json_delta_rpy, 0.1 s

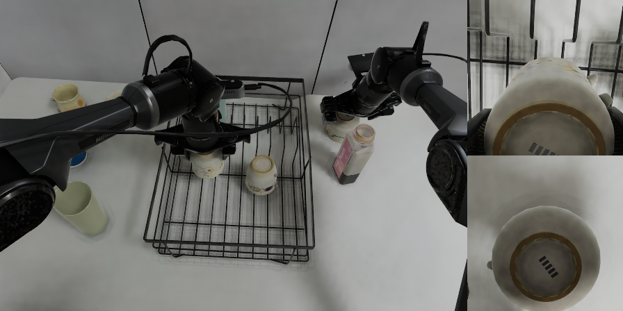R 525 -252 74, 29 6 -96, 18 -98 0, 96. L 369 50 126, 16 1 -99, 9 -100 0, 62. Camera 2 -28 686, 55 4 -84, 7 -100 0

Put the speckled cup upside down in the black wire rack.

{"right": {"position": {"x": 1.2, "y": 0.4, "z": -4.7}, "grip": 0.97}, "left": {"position": {"x": -0.6, "y": 0.4, "z": -7.5}, "rotation": {"roll": 0.2, "pitch": 0.2, "yaw": 0.0}, "grip": 0.50}}
